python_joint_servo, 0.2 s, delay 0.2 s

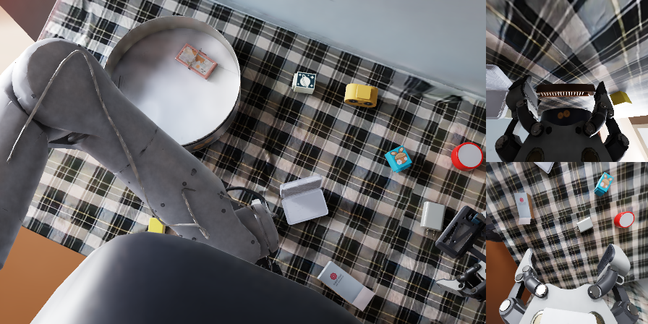R joints -75 -18 77 -109 -21 -52 65, 351 -309 152, 11 41 -90, 97 -26 0, 121. L joints 6 -80 32 -104 42 -24 -65, 242 45 10, 10 10 -99, -74 68 -1, 106. Camera 193 -1 999, 17 8 -98, 42 -91 0
right.servo_j([-1.311, -0.312, 1.339, -1.898, -0.359, -0.908, 1.137])
right.gripper.move(0.121)
left.servo_j([0.102, -1.389, 0.555, -1.818, 0.729, -0.423, -1.136])
left.gripper.move(0.106)

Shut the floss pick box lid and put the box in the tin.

left.servo_j([0.110, -1.397, 0.560, -1.805, 0.728, -0.425, -1.135])
left.gripper.move(0.121)
